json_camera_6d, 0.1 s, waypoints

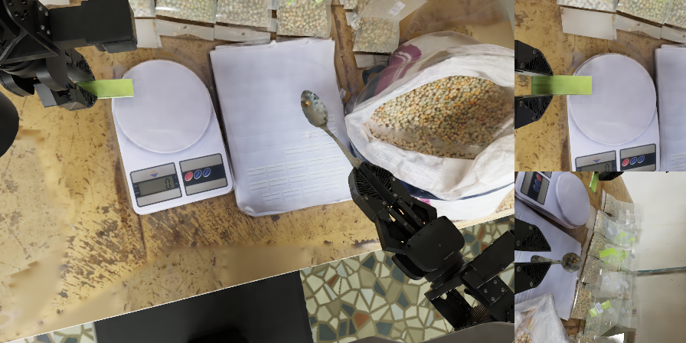R 153 2 626, -58 -74 35, 81 -48 34, 14. L -238 -115 604, 3 7 100, 15 99 -8, 25. Camera 712, 27 -14 -95
{"right": {"position": [0.153, 0.002, 0.626], "rotation": [0.082, -0.478, -0.875, 0.809, -0.481, 0.338], "gripper": 0.014}, "left": {"position": [-0.238, -0.115, 0.604], "rotation": [0.988, -0.153, -0.021, 0.151, 0.986, -0.077], "gripper": 0.025}}

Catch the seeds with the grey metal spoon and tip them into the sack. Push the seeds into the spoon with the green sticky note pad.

{"right": {"position": [0.170, 0.008, 0.625], "rotation": [0.084, -0.493, -0.866, 0.829, -0.448, 0.336], "gripper": 0.000}, "left": {"position": [-0.251, -0.110, 0.601], "rotation": [0.978, -0.205, -0.030, 0.202, 0.977, -0.073], "gripper": 0.012}}
